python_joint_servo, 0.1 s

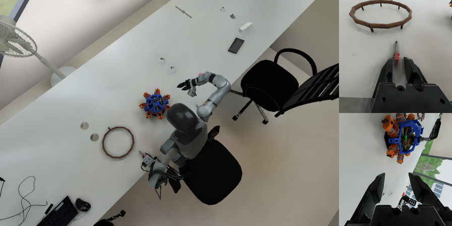R joints -99 -103 118 1 -21 -42 -14, 265 -216 152, 50 60 -63, 41 48 78, 51. L joints 25 70 -61 3 -53 -68 27, 102 273 9, 87 6 -50, 9 -100 4, 21. Camera -76 196 1235, 23 -20 -95, -68 -74 -1
right.servo_j([-1.734, -1.797, 2.064, 0.024, -0.370, -0.732, -0.236])
right.gripper.move(0.051)
left.servo_j([0.439, 1.230, -1.067, 0.056, -0.933, -1.190, 0.475])
left.gripper.move(0.021)

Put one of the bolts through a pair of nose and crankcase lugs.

left.servo_j([0.440, 1.232, -1.065, 0.061, -0.935, -1.191, 0.475])
left.gripper.move(0.004)
